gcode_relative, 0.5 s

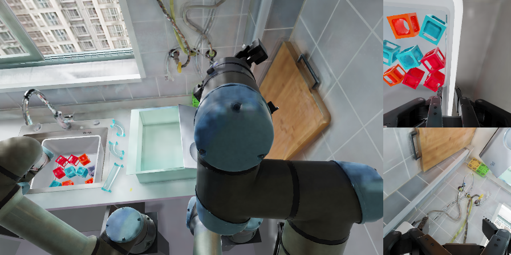R 200 -124 921, 84 -18 -51, -18 79 -58, 88. L 391 756 143, 45 -6 -89, -2 100 -8, 23. Camera -171 -22 1266, 54 -3 -84, -9 -100 -2

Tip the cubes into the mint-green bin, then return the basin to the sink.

T2 G91 G1 X1.8 Y-0.6 Z-4.9 A0.5 B-0.1 C0.1 S0.0
